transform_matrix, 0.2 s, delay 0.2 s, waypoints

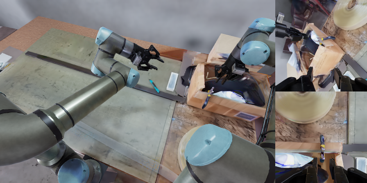R 700 -227 318, -8 -1 -100, -8 100 0, 26. L 602 113 398, 36 -76 -55, -49 35 -80, 46. Camera 106 10 905, 49 22 -84, 41 -91 0
right matrix: -0.994 -0.081 -0.078 0.700 -0.080 0.997 -0.007 -0.227 0.078 0.000 -0.997 0.318; gripper: 0.026
left matrix: -0.797 -0.488 0.356 0.602 -0.552 0.349 -0.758 0.113 0.246 -0.800 -0.547 0.398; gripper: 0.046

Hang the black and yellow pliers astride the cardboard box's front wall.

right matrix: -0.993 -0.080 -0.083 0.700 -0.079 0.997 -0.010 -0.226 0.083 -0.003 -0.997 0.330
left matrix: -0.796 -0.491 0.355 0.602 -0.552 0.345 -0.759 0.114 0.250 -0.800 -0.546 0.398; gripper: 0.045
